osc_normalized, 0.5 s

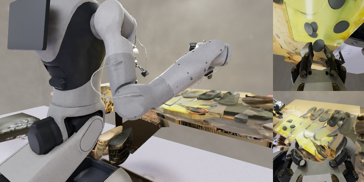R 352 -444 193, 88 37 -30, 37 -93 -5, 126. L 483 28 91, 11 5 -99, -97 -19 -12, 34. Camera -410 -588 235, 83 54 -17, 54 -84 -1

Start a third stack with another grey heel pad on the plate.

[0.000, 0.000, 0.000, 0.000, 0.000, 0.000, -1.00, -0.064, 0.042, -0.061, -0.074, -0.015, 0.181, 0.66]
